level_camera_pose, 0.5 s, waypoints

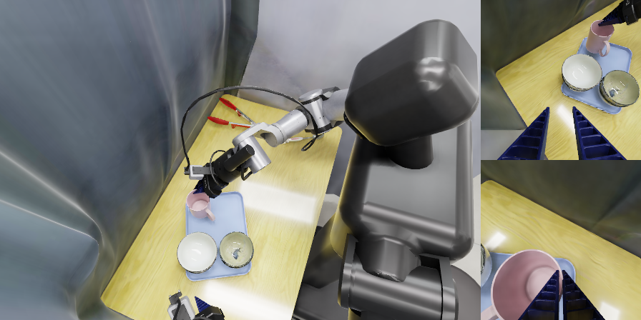R -163 880 398, -72 67 -16, -22 0 98, 6. L -126 750 41, -38 67 64, 86 1 51, 33. Camera 997, 0 86 51, 100 0 0
R459720349428567484478500598006 L469688260462567564586501551033

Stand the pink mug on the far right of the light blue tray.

R459723348428567482476500597000 L469688260462567564586500551032
